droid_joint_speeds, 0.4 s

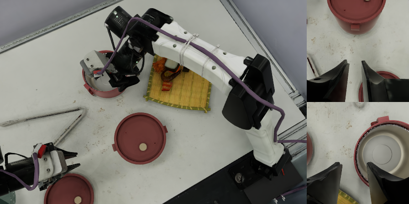R joints 24 131 120 -62 -41 -63, 422 -28 113, -5 69 -72, 100 6 -1, 40. L joints -5 93 74 -74 60 93, 265 158 169, -10 -85 -52, -99 12 0, 20. Camera 158 2 775, 23 -14 -96, -48 -88 1

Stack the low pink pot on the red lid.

[0.00, -0.01, -0.01, 0.01, 0.00, 0.01, 0.54, 0.00, 0.01, 0.01, -0.01, 0.00, 0.01, 0.77]
